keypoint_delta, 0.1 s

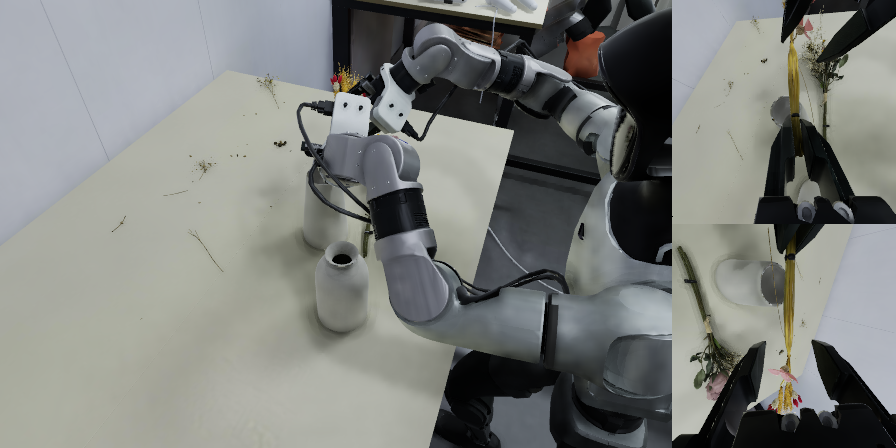R 23 405 642, -69 72 5, -72 -69 6, 48. L 0 419 557, -11 63 77, 98 21 -4, 8. Camera 606, 0 70 71, 100 0 0

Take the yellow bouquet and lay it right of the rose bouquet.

R491510499497497503504503502 L501500500492497501507501501
